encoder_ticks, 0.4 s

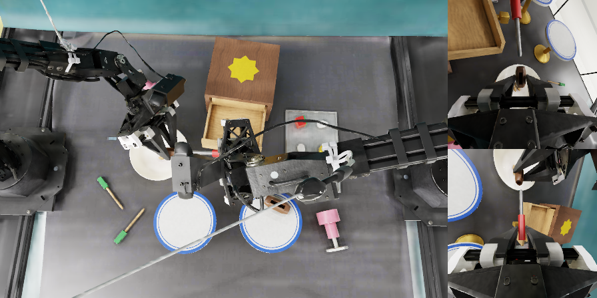R joints 9 19 0 -29 64 13, 16 2 132, 41 22 -88, 90 7 43, 14. L joints 34 9 42 -63 58 95, 41 129 57, -60 -46 -66, -80 41 44, 23. Camera -173 1 787, 29 1 -96, 3 -100 -1
2148,2259,2053,1717,2780,2202,14,2438,2146,2520,1335,2712,3133,23

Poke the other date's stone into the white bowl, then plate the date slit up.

2030,2179,2112,1814,2661,2075,0,2438,2146,2520,1335,2712,3133,19
